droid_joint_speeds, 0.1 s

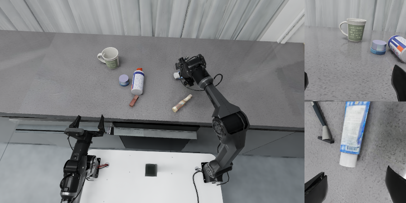R joints 20 104 -96 -12 59 96, 442 -151 104, 50 1 -87, -79 -41 -45, 70. L joints -4 0 2 -10 6 5, 182 287 83, 100 -3 -7, -3 -100 2, 99. Camera -109 8 795, 48 0 -88, 3 -100 2

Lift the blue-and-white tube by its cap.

[0.00, 0.14, -0.23, 0.06, 0.11, 0.10, 0.31, 0.00, 0.00, 0.00, 0.00, 0.00, 0.00, 0.00]
